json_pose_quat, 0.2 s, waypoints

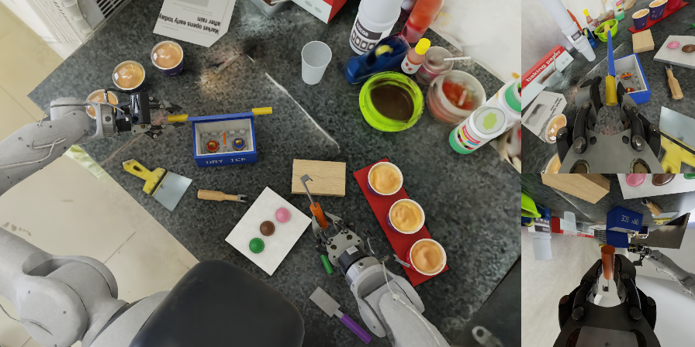R 392 -34 191, 39 78 -49, -91 41 -7, 20. L 417 381 170, 67 -70 -25, -74 -59 -32, 24. Camera 182 -13 1174, 22 15 -97, 56 -83 0
{"right": {"position": [0.392, -0.034, 0.191], "rotation": [0.443, -0.484, 0.713, 0.248], "gripper": 0.020}, "left": {"position": [0.417, 0.381, 0.170], "rotation": [0.146, 0.663, -0.429, 0.596], "gripper": 0.024}}

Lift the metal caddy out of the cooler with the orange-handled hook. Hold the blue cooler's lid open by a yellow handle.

{"right": {"position": [0.392, -0.026, 0.192], "rotation": [0.470, -0.542, 0.662, 0.216], "gripper": 0.000}, "left": {"position": [0.424, 0.387, 0.173], "rotation": [0.173, 0.680, -0.406, 0.586], "gripper": 0.022}}
